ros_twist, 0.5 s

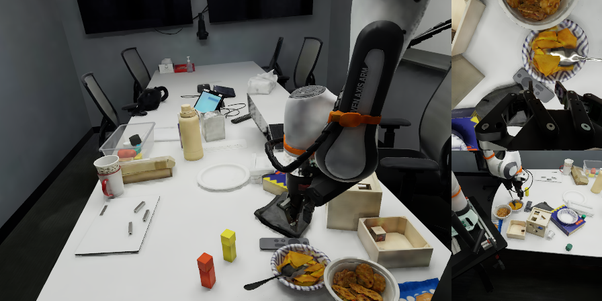R 425 7 128, 6 -6 -100, 19 98 -4, 43. Camera 86 540 625, 68 -61 -42, -70 -71 -8

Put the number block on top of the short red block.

twist: {linear: {x: -0.062, y: -0.103, z: 0.000}, angular: {x: -0.01, y: -0.05, z: -0.30}}
gripper: {position: 0.043}
